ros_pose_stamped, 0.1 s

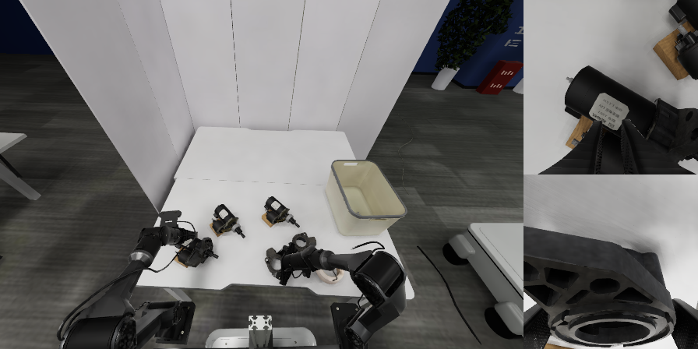R 212 -60 43, 18 48 -86, -96 28 -5, 82. L 256 340 165, 45 6 -89, 13 -99 0, 13. Camera -99 9 913, 69 3 -72, 5 -100 2
right_pose: {position: {x: 0.2123, y: -0.0596, z: 0.0433}, orientation: {x: -0.585, y: 0.766, z: 0.140, w: 0.227}}
right_gripper: {position: 0.0824}
left_pose: {position: {x: 0.2562, y: 0.3398, z: 0.1652}, orientation: {x: -0.970, y: -0.064, z: -0.233, w: 0.017}}
left_gripper: {position: 0.0131}

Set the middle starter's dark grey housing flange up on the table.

right_pose: {position: {x: 0.2009, y: -0.0569, z: 0.0358}, orientation: {x: -0.590, y: 0.763, z: 0.161, w: 0.208}}
right_gripper: {position: 0.0418}
left_gripper: {position: 0.0124}
